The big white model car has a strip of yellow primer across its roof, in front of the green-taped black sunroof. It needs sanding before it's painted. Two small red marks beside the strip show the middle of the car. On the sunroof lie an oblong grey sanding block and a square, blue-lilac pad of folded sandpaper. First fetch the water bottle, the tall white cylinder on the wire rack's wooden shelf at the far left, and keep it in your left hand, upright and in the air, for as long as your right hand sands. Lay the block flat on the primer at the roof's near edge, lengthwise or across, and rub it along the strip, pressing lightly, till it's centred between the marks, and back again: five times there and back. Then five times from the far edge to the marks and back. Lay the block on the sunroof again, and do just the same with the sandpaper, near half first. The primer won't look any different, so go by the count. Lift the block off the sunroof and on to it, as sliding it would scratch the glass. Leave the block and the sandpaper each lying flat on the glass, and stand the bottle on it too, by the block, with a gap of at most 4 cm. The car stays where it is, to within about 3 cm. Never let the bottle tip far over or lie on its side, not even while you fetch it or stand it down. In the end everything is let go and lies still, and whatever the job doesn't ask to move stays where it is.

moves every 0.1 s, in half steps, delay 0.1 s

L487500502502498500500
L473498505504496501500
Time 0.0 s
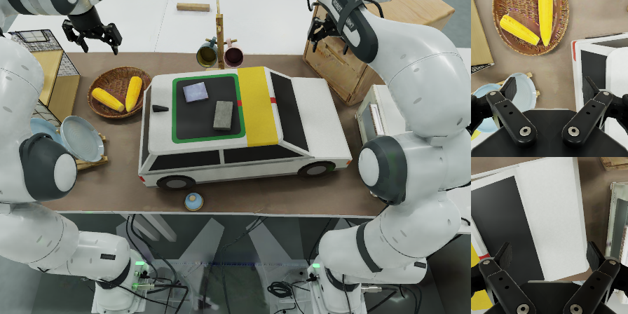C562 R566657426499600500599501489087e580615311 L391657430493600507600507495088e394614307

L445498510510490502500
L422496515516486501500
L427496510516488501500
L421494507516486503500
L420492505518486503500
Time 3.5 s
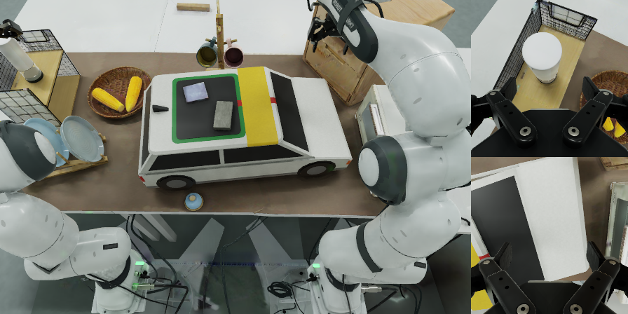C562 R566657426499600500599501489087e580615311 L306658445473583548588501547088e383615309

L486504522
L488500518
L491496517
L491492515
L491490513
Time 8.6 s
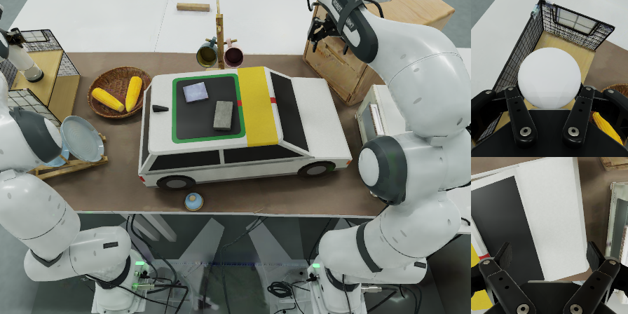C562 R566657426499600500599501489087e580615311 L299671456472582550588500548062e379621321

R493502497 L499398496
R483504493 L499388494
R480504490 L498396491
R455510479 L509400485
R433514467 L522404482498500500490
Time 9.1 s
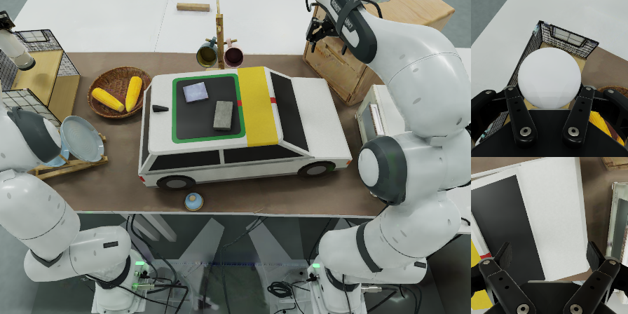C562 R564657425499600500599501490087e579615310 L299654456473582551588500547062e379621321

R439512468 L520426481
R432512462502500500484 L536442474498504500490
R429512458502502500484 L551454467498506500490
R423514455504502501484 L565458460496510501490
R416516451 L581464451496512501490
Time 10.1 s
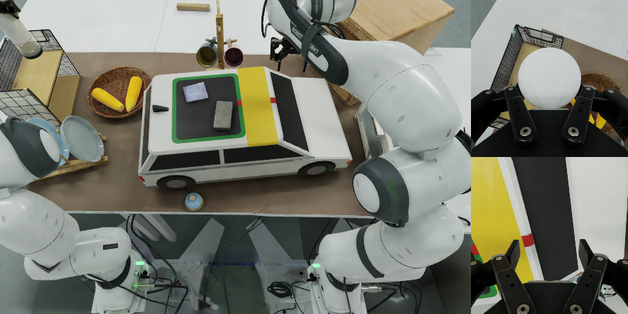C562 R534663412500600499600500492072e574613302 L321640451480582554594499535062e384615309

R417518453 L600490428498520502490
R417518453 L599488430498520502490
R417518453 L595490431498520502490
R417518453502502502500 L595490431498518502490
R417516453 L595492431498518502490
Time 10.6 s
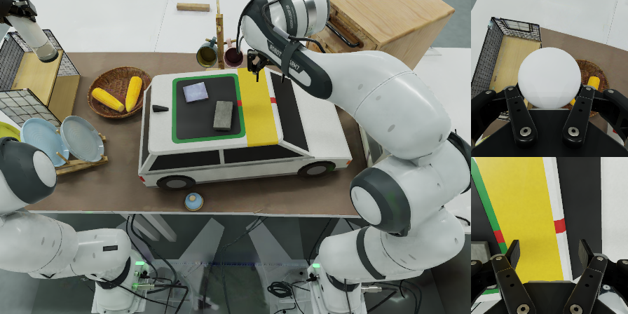C562 R516666404500600499600500492072e571613300 L340637443487582556597499524062e388612296

R419516454 L593492430498518502490
R417516455504502501500 L595492431498520502490
R415518455 L593490430498520502490
R417518457 L591490432500520502490
R420520460 L584492437500518502490
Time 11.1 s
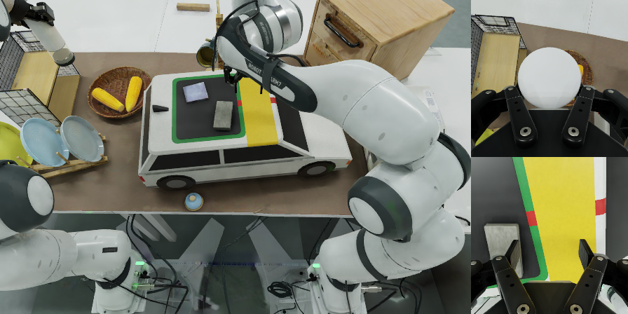C562 R500669395500600500600500493072e569613299 L358635436493582557599499513062e391612286

R429520468 L571494440500516502490
R438520476502502500500 L559498446498514502490
R450518484 L546498454498510502490
R461518490 L534500460498508502490
R469516494 L525500466498508502490
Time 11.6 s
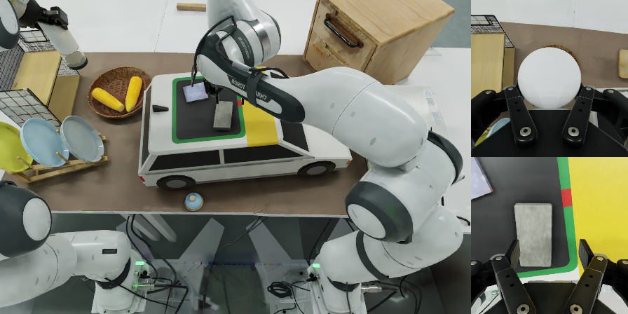C562 R489672390499600499600501493072e567613299 L368634431497582557600500506062e392612280

R474514495 L520500469498506502490
R478512496 L516500470
R480510498 L516500472
R482510499 L514500472
R484512499 L511500474
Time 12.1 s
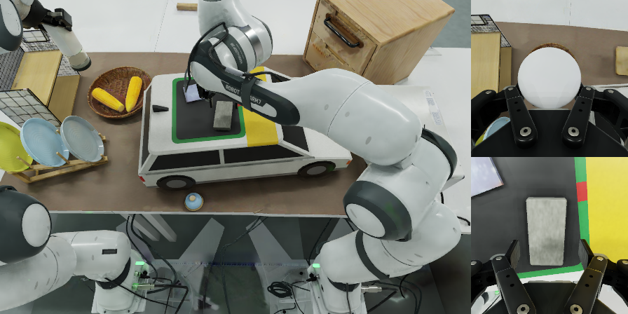C562 R485674388499600499600501493072e566614300 L370634430498582557600500505062e392612278

R486516499 L507500473
R491514502 L505500474
R495510503 L503500476
R497506504 L503500476
R497504504 L503498476
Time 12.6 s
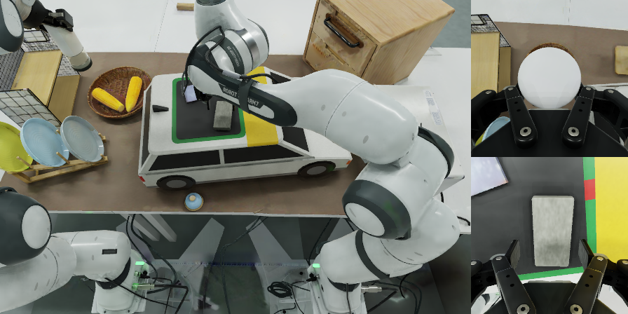C562 R484675388499600499600501493072e566614301 L371634430498582557600500504062e392612277

R498504502 L502498478
R498504502 L501498484
R500504502 L500500492
hold
L499502504
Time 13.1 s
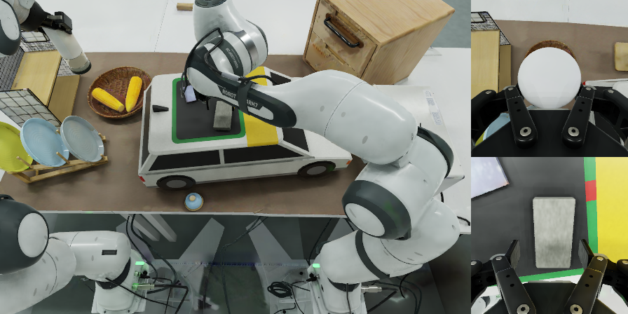C562 R484675388500600500600500492072e566614301 L371633426498582557600500503062e392612275

L499502506
L499500506
L499498506
L499498506
L499498506
L499498506
L499498506
L499498506
L499498504
L499496504
L499496504
L499496504
hold
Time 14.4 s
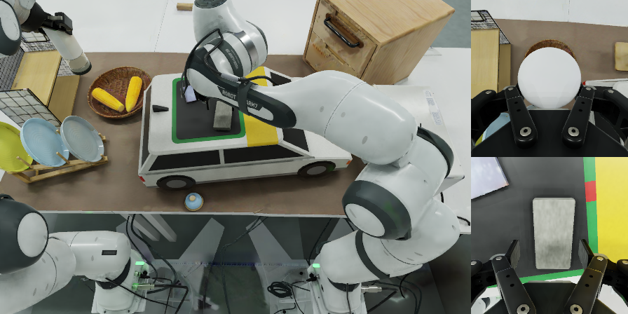C562 R484675388500600501600500492072e566614301 L371633427498583556600500504062e392612275

hold
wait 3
R502504500
R502508500
R502512498
R504516499
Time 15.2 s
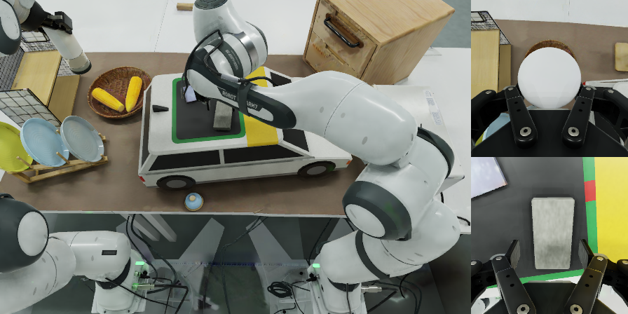C562 R484677388500600501600500492072e566614300 L371633427498583556600500504062e392612275

R504516499
R504516499
R504516499
R505514497
R505516497
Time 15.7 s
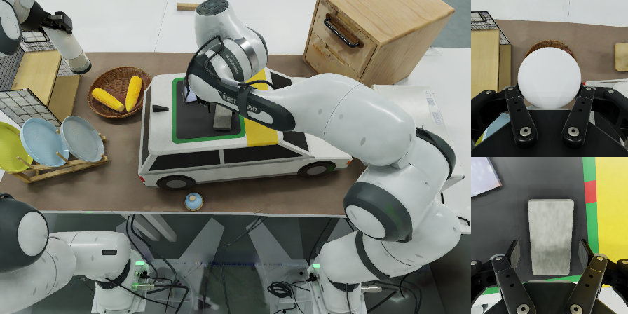C562 R485680388501600501600499492072e566613300 L371633427498583556600500504062e392612275

R503516496
R501514496
R500514498
R498516498
R498514498
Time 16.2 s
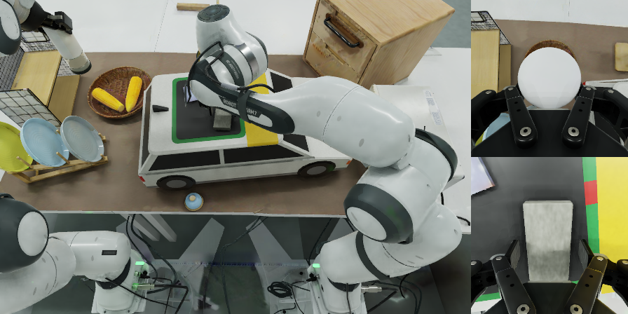C562 R485683388501600501600499491072e566613299 L371633427498583556600500504062e392612275

R498514498
R498514498
R498512498
R498512498
R498510498
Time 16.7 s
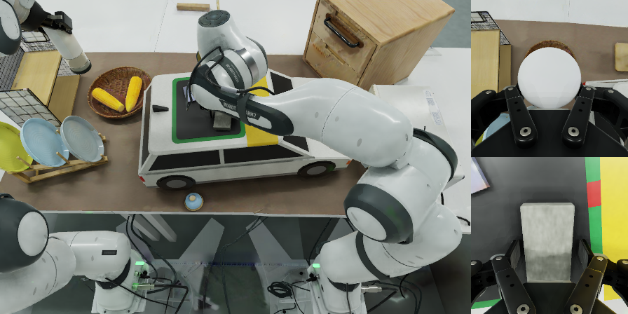C562 R485685388501600502600499491072e566613299 L371633427498582557600500504062e392612275

R498510498
R498510498
R498510498
R498510498
R498510498
R498510498
R498510498
R498510498
R498492498
R498474498
R498474498
R496474497
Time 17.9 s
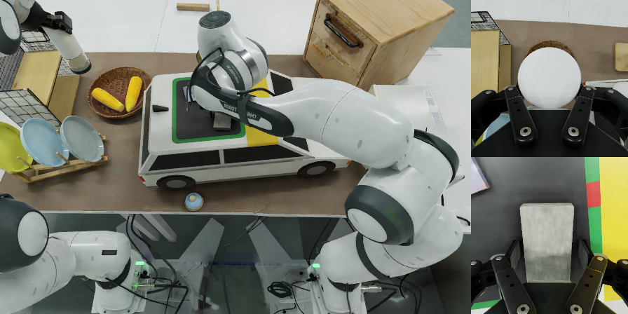C562 R486685389501600502600500491072e566613298 L371633427498582557600500504062e392612275

R497478495
R495480495
R495480493494498501500
R495480495494498501500
R497484493
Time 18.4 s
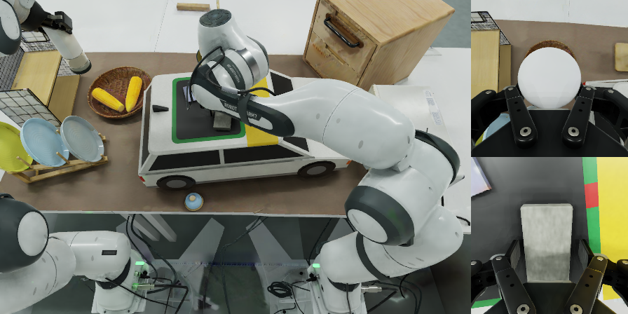C562 R486683388500600502600500491072e567613298 L371633427498582557600500504062e392612275

R496490497
R496498499
R496502501
R498504502
R498504502
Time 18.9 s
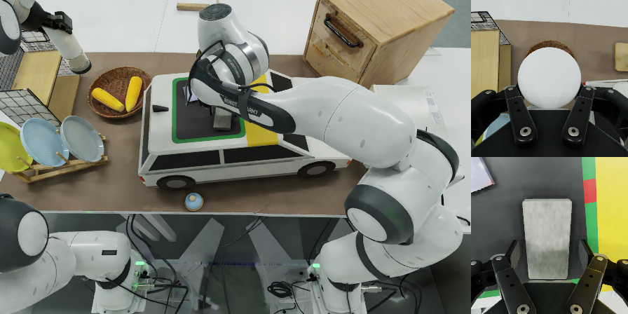C562 R485682388500600500600500492072e566613299 L371633427498582557600500504062e392612275

hold
hold
hold
hold
hold
R500500498502500498460
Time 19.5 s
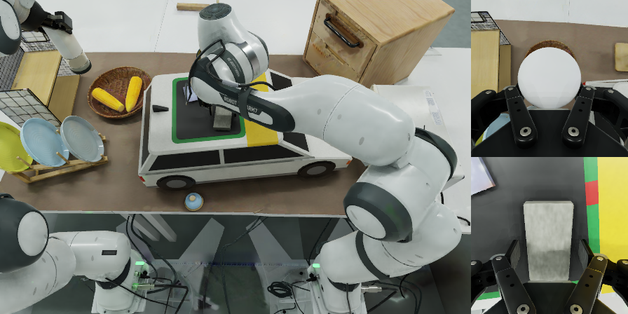C562 R485682388500600500600500492072e566613300 L371633427498582557600500504062e392612275

R500500498502500498460
R500500498502500498460
R500500498502500498460
R502500500502500498460
R502500500502500498460
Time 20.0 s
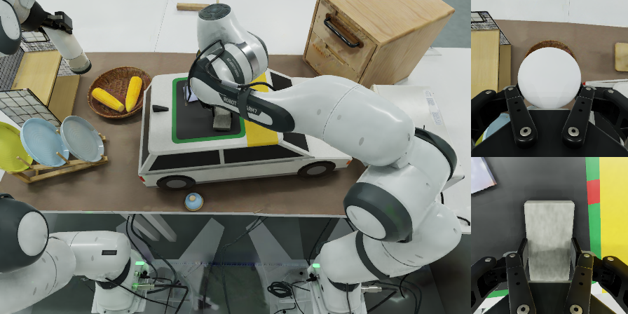C562 R485682388500600500600500492052e566613300 L371633427498582557600500504062e392612275

R504500501502500498460
hold
R504500501
R504500501
hold
R502496500
R502492500
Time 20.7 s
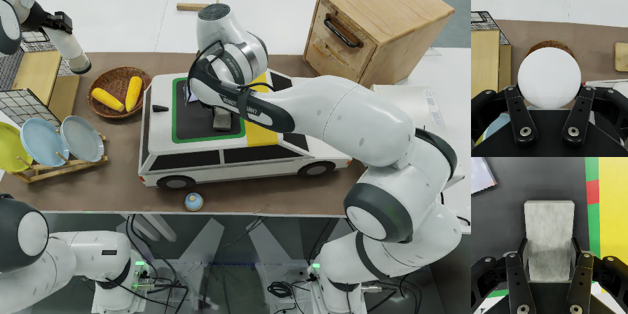C562 R485682388500600501600500493052e566613299 L371633427498582557600500504062e392612275

R504480499
R509468496
R529462489498496500490
R548458483498492502490
R570468475498488502490
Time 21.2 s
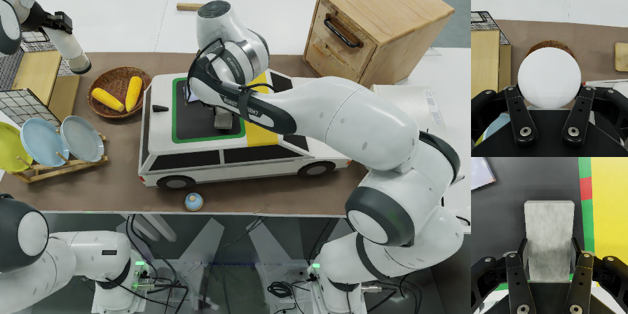C562 R489677387502600502600498495052e567612294 L371633427498582557600500504062e392612275

R584480467497486504490
R585492461497486504490
R588502456497486504490
R588506454497486504490
R580508456497486506490
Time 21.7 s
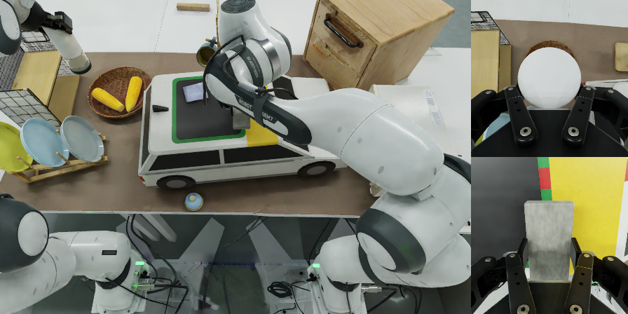C562 R502675382503600501600497502052e570611284 L371633427498582557600500504062e392612275

R568514462497488506490
R555518468499490506490
R539520475499492506490
R523524484499494506490
R509526494500496508490
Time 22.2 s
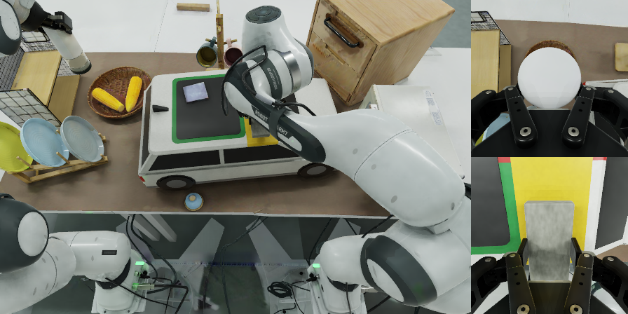C562 R514677376504600500600496508052e572611274 L371633427498582557600500504062e392612275

R500528500500496508490
R495520505500498508490
R493518507502498509490
R490518508502498509490
R490520508502498509490
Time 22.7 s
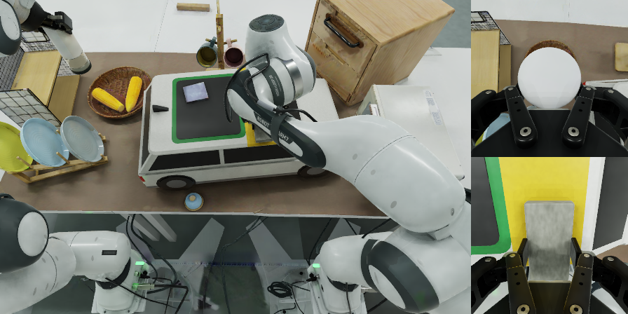C562 R515681375504600500600496508052e572611272 L371633427498582557600500504062e392612275

R491518506502498509490
R489516506502498509490
R489510506502498509490
R487506506500498508490
R487506506500498508490
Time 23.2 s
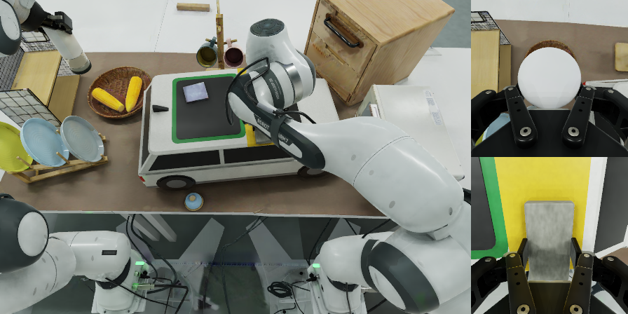C562 R515682376504600500600496508052e573611272 L371633427498582557600500504062e392612275

R487506506500498508490
R487506506500498508490
R487506506500498508490
R489506506500498508490
R493506505501500506490
R495506503
R498506502
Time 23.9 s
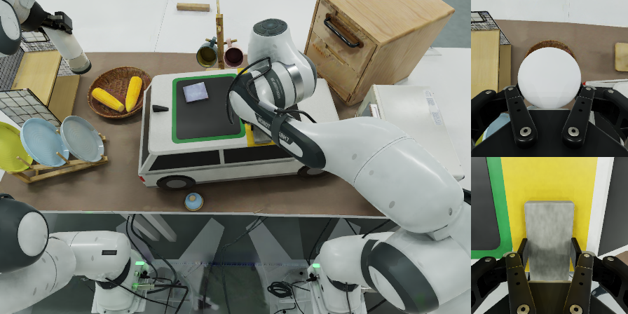C562 R514683376500600500600500509052e573612272 L371633427498582557600500504062e392612275

R498504502
R498504502
R498504502
R498504502
R498506502
R498508502
R498508502
R498508502
R498508502
R498508502
R498508502
R498508502
R498508502
R498508502
R499504514
R499500524
R498500540
R497500558
R496504571
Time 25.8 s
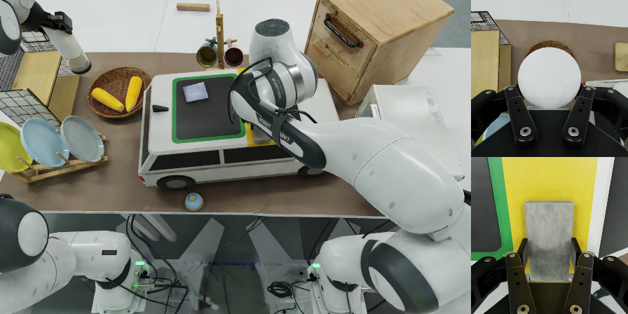C562 R514683379499600501600501509052e572611274 L371633427498582557600500504062e392612275

R495504577
R497504581499498494490
R496504583499498494490
R496504583499498494490
R497500581497500493490
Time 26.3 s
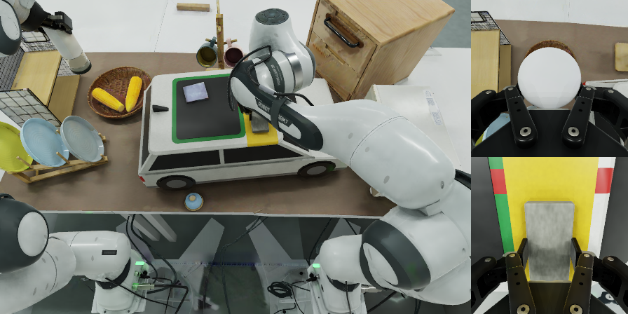C562 R513683388498600501600502509052e572611282 L371633427498582557600500504062e392612275

R496498583497500493490
R496498583497500493490
R497498581497500493490
R497500577497502493490
R498498571497502493490
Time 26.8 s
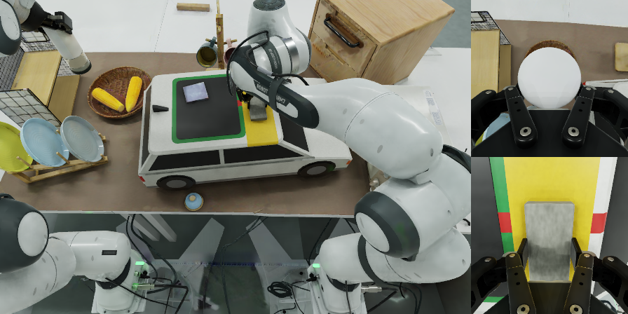C562 R511683399497600501599502510052e571611292 L371633427498582557600500504062e392612275

R500498565497502493490
R503500525498502491490
R505502487498504491490
R510502449498504491490
R514502419498504491490
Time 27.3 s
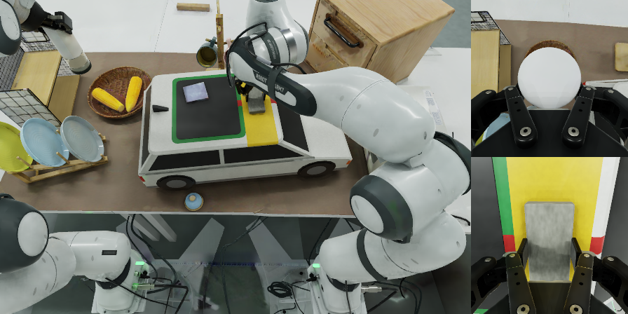C562 R510683403497600502599503511052e571612296 L371633427498582557600500504062e392612275

R515502423498504491490
R518502410498504491490
R521502400497504493490
R520504418497506493490
R521508410497504493490
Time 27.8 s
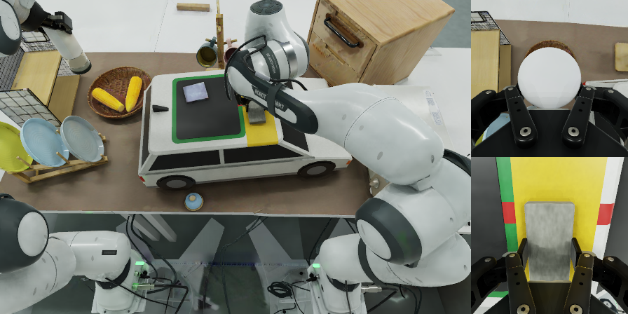C562 R511683391498600502599502511052e571611286 L371633427498582557600500504062e392612275

R521510402497504493490
R518514418497502495490
R519514414497502495490
R520514410495502495490
R518510438495500495490
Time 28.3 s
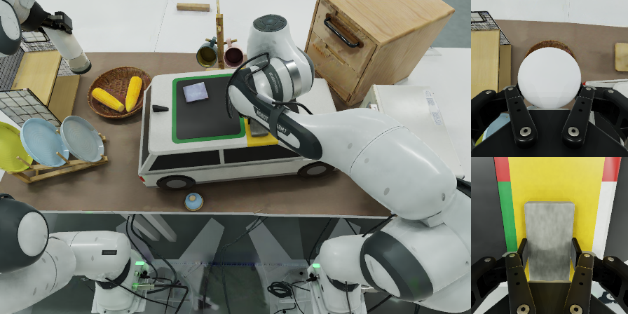C562 R512683380498600503600502509052e572611275 L371633427498582557600500504062e392612275

R518504469493500495490
R514504503493500495490
R509504526493500495490
R507504546493500495490
R506504562493500495490
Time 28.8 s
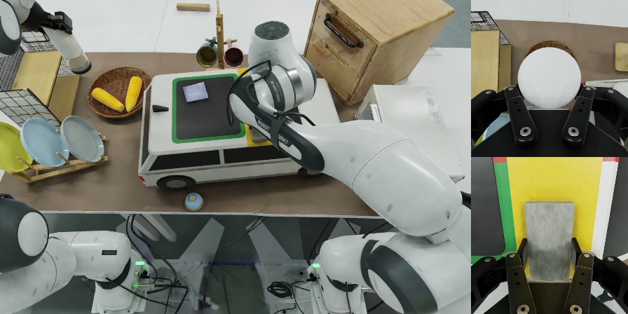C562 R513683379498600503600502509052e572611273 L371633427498582557600500504062e392612275

R506504576493500495490
R504504582493500495490
R504504584495498493490
R502504586495498493490
R502502586497500493490
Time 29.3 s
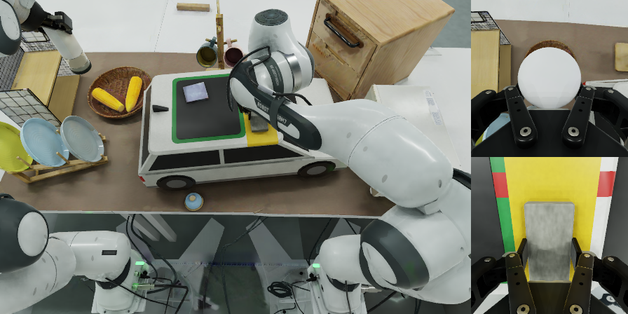C562 R512683390498600502600502509052e571611283 L371633427498582557600500504062e392612275

R500502586497500493490
R500502586497500493490
R500504586497500493490
R500502582497502493490
R502502576497502493490
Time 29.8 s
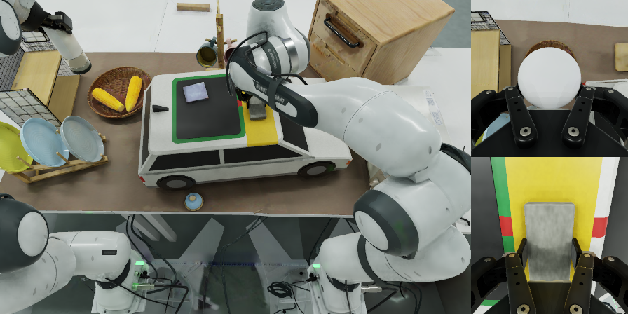C562 R511683400497600502599502511052e571612293 L371633427498582557600500504062e392612275

R504506533495504493490
R507510493496504491490
R511510455498504491490
R515510423498504491490
R514508425498504491490
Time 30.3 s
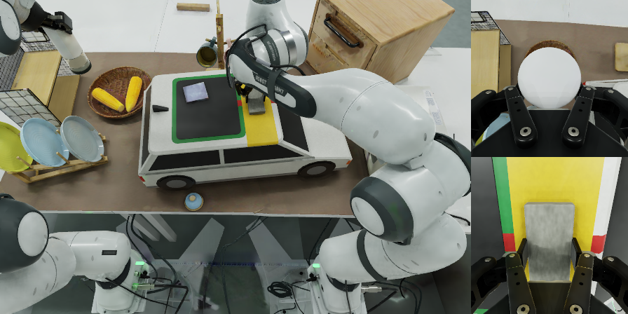C562 R510683401497600502599503511052e571612294 L371633427498582557600500504062e392612275

R518508406498504491490
R518510396495504493490
R519510412495504493490
R521510404495504493490
R522510396495502493490
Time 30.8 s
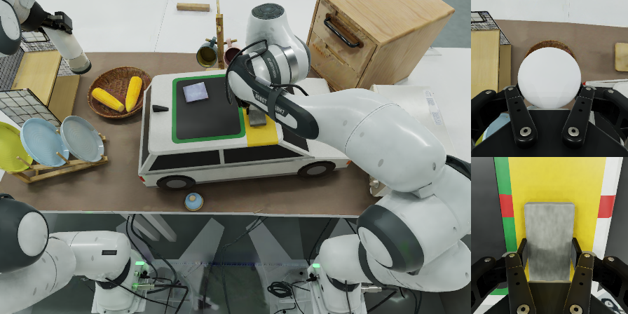C562 R511683390498600502599502510052e571611283 L371633427498582557600500504062e392612275

R519510414495502493490
R520510410495502493490
R520510406495500495490
R518504436493500495490
R519498467493500495490
